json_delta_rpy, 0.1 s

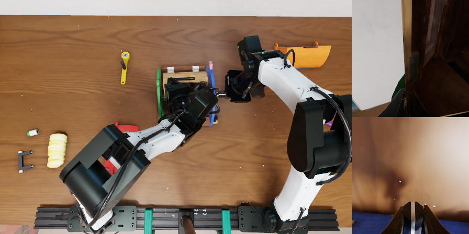R 399 -139 42, 9 25 -96, -99 -5 -10, 16. L 409 54 115, 89 32 -33, -34 -3 -94, 3. Camera 63 34 786, 32 0 -95, 1 -100 0

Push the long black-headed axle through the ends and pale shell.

{"right": {"position": {"x": -0.1, "y": 3.2, "z": 0.0}, "grip": 0.00}, "left": {"grip": 0.00}}
